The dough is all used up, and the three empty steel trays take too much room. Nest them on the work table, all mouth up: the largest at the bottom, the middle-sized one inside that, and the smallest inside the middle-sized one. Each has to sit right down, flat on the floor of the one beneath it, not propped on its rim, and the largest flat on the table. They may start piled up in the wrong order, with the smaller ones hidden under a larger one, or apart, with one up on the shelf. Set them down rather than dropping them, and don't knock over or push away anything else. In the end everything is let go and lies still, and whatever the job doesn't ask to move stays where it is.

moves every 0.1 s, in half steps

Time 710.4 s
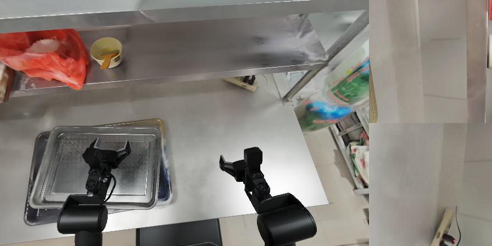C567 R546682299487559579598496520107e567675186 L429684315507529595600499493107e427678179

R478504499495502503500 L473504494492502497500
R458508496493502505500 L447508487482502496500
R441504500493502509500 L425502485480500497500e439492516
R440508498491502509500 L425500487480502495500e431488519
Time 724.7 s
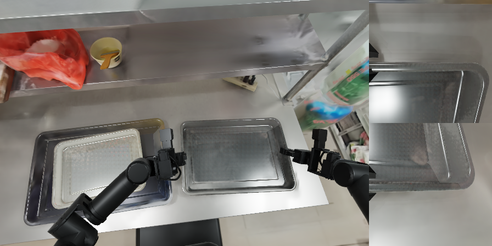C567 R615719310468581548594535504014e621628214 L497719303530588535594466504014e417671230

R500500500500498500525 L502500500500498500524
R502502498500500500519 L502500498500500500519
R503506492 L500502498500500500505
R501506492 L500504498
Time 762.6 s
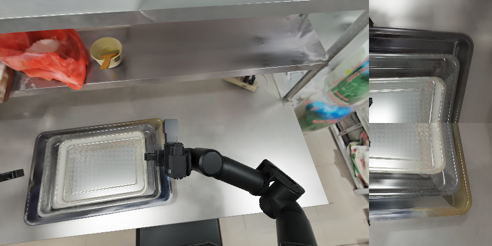C567 R473688296464589530593534513080e570660254 L343687278527588538593466513079e363597196

hold
hold
hold
hold
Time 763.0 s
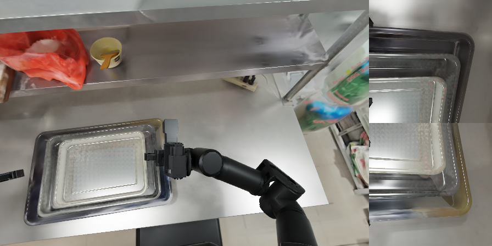C567 R473688296464588530593534513080e571660254 L343687278527588538593466513079e363597196

hold
hold
hold
hold
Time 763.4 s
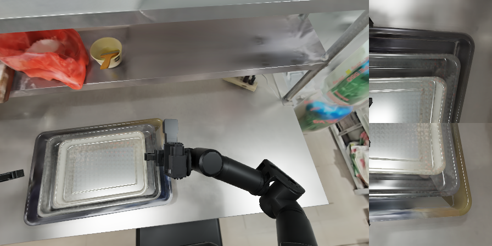C567 R473688296464588530593534513080e571660254 L343687278527588538593466513079e363597196

hold
hold
hold
hold
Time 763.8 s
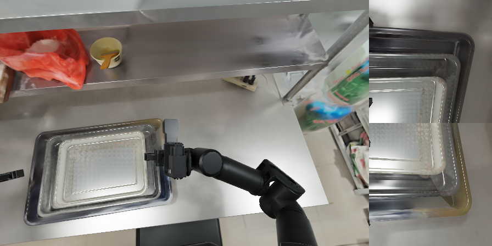C567 R473688296464588530593534513080e571660254 L343687278527588538593466513079e363597196

done
